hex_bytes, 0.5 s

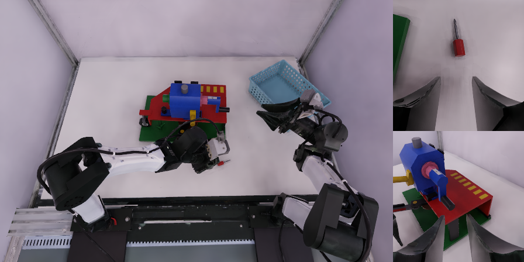R 221 586 387, -80 -13 59, 59 0 81, 27. L 57 785 285, 72 67 18, 24 1 -97, 37. Camera 837, 1 88 47, 100 -1 0

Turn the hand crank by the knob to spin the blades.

800800800800800800AD38078078068058037FC94E
